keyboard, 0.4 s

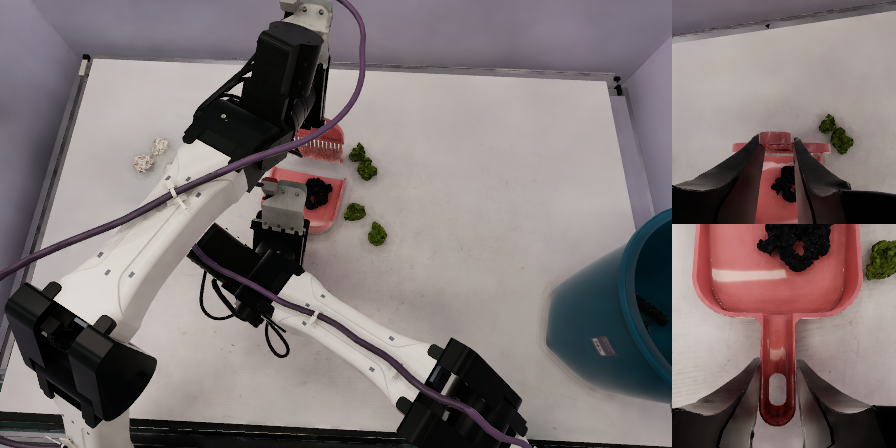R -79 709 217, 15 67 72, 98 0 -20, 25. L -40 550 403, 18 55 82, 98 -1 -20, 21. Camera 763, 0 94 34, 100 -1 0

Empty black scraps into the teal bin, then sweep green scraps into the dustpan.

R> d1 r10 s1 i2 x25 L> d6 r16 w14 i2 x21
